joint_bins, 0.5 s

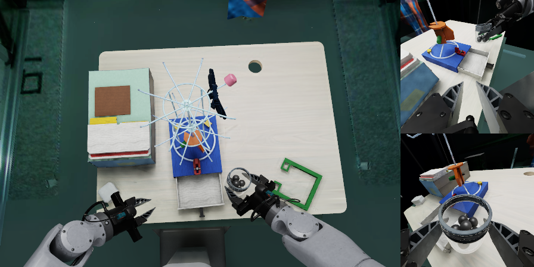R joints -102 -39 36 -82 48 -23 7, 252 -151 89, 63 58 -51, 54 -80 -25, 70. L joints 126 -51 -73 -103 1 2 -29, 193 106 117, 35 -66 -67, -89 -46 -1, 24. Camera 149 -38 1163, 23 -1 -97, -5 -100 0

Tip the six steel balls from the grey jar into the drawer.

122 127 129 110 150 144 123 93 128 128 128 128 128 128 128 77
